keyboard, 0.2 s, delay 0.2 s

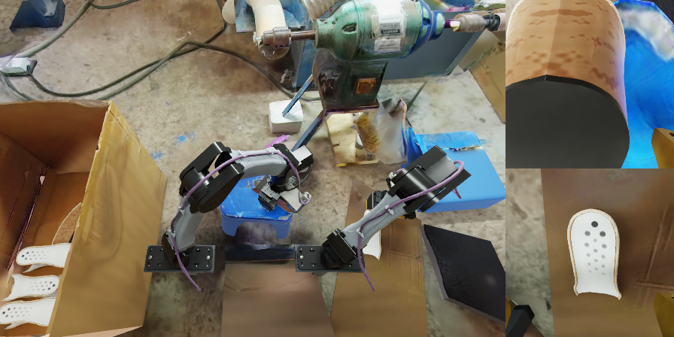R 464 985 359, -18 98 1, 97 18 -19, 93. L 82 915 386, 2 100 -2, -65 -1 -76, 79. Camera 1137, 0 88 47, 100 0 0

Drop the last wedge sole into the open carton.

L> d1 r1 x70
